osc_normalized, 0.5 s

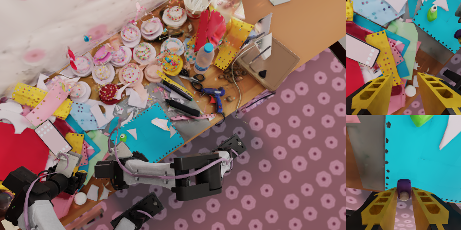R 177 92 39, -1 2 -100, 20 -98 -2, 25. L 279 276 120, 14 -21 -97, -81 -58 1, 47. Camera 182 -89 899, 8 -6 -99, -57 -82 0

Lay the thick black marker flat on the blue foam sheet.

[0.001, -0.003, -0.004, 0.001, 0.001, 0.003, 0.04, 0.000, 0.000, 0.000, 0.000, 0.000, 0.000, 0.00]
